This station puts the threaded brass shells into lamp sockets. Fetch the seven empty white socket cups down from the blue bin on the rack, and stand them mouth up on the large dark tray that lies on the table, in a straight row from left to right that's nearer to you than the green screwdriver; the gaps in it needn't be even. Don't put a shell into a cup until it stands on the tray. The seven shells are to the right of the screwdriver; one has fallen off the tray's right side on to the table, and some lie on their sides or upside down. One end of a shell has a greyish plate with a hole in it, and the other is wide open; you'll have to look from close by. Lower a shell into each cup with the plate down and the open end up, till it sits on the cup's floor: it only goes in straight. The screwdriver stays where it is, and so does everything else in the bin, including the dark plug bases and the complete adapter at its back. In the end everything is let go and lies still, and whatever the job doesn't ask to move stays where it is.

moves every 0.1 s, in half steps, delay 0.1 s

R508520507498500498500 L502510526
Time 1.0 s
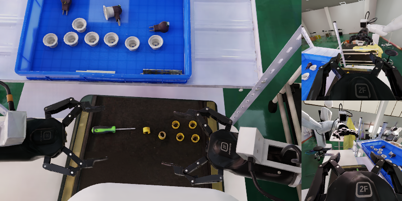C565 R506629292404512526525488596095e605627216 L484624293599507514513509401095e380628234

R517538515496502496500 L501518550
R532574524479508487500 L506530592496492506500
R542596528465512478500 L509534620493482510500
R554614533456520469460e524450501 L511534642489468519471e506474530
R558620533452526465460e524446503 L509536646487458523471e493468514
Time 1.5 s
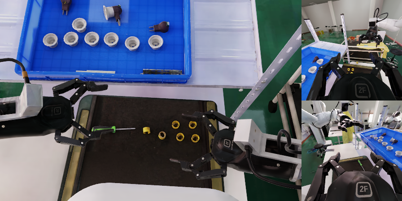C565 R514647297409531529533507594087e606623218 L486634316595517525525503403088e384626242

R562624532452532463460 L503536646488452529478
R562624530454536463477 L499540646486450529494
R560624528454538463490 L503532644488454529500
R558624527454538463500 L509530642488458527500
R554624525458540463500 L517528641495458524500
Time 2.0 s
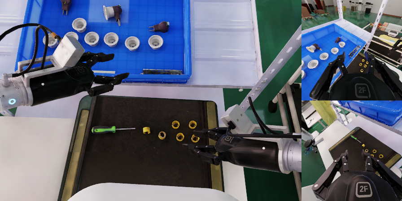C565 R530679305437570532568531567045e607614224 L484649352569546556565497424066e389617251

R553624521460542460500 L521532641501454524500
R551624521466546460500 L525540619505470518500
R547624521469548460500 L530540602509484511500
R545626517479548459500 L517542577502490504500
R543624519487548459500 L517538547
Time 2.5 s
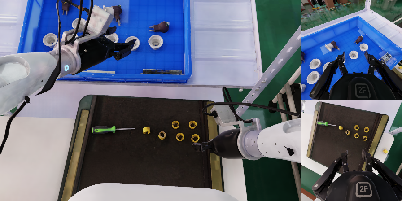C565 R545715311483595525598514513045e592616242 L486660383545552573582508443066e407613265

R531610514494534466500 L509518523
R523598511497526476500 L506502508
R516572507499514488500 L506496502
R506552502 L504496502
R504526502 L502496502
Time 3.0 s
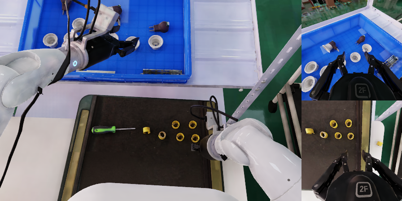C565 R549733313501597525600500497045e580624249 L486661385545553572582507444066e411614267

R502510500 L502496500
hold
hold
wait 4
R518490501500504498500 L502518504502502500500
R538478504500508498500 L505538510502506500500
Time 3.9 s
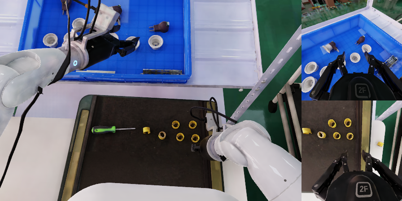C565 R550734313501597525600500497045e581625248 L487661385546551573582508443066e412614267

R579486507500522500500 L506552508498506500500
R607502510500534500500 L506546508
R623532509500540500500 L508522504
R615552507502540500500 L506512498
R594568504502534500500 L504502498
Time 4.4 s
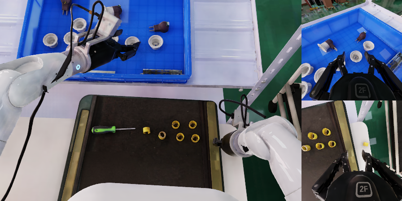C565 R577739316509597524594499467045e583625246 L488669387547552571580508441066e414617267

R572576506502526500500 L504502498
R538562504502514500500
R518546503500508500500
R504522504
R496508500
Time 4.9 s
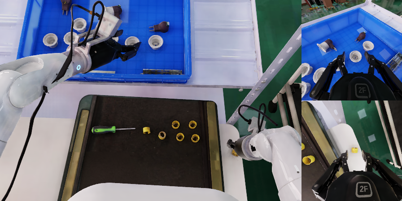C565 R586750316512597523591499458045e580630245 L488669387547552571580508441066e414617267

R496500500
hold
hold
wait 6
R502520498 L504518506
R502538498 L507534510500502500500
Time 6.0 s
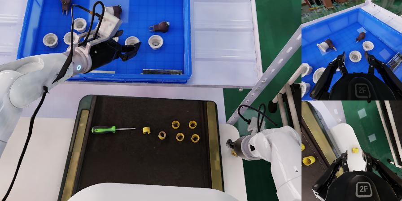C565 R586753316512597523591499458045e578631246 L488671388548552571580509440066e416618267

R500546498 L511544509
R498542502 L511542509
R498524502502500502465e488510499 L508524506498500498466
R496508500502500502465e502504496 L504510502498500498466
R500498502502500500475 L498502500498500500476
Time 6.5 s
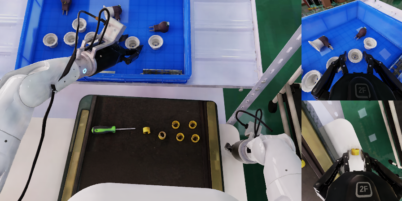C565 R585759316511597524591500458024e575634246 L490677389548552570579508440048e420620268

R504500500500500498487 L500500500500500500485
R504500500500500498487 L500500500500500500485
R502500500500500500487 L498500500500500500485
R496474502 L498476494
R496452500 L499452488
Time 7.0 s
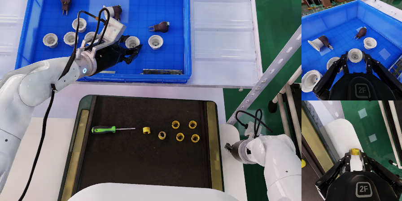C565 R585758316511597524590501457024e578633244 L490676388549553570580506440048e419619268

R492428502510482501490 L508414465
R494446498512478501490 L504438472
R495438488516472503490 L510426461504506506490
R479436491524448507490 L521436425494508504490
R478436497533430510490 L548422397496514504490
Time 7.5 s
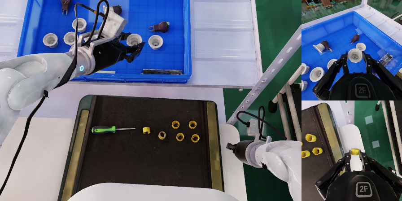C565 R579741317498592539599508485024e594629232 L495660376550554568578505438048e411613267

R479454491535432514490 L555460382488520505490
R472456498539434518490 L557492378482526505490e488462505
R464456502555448519490e517542387 L561520380478528503490
R462458508561460520490e497570382 L561534384478528503490
R481456511563472516490e483580383 L538526432486516503490
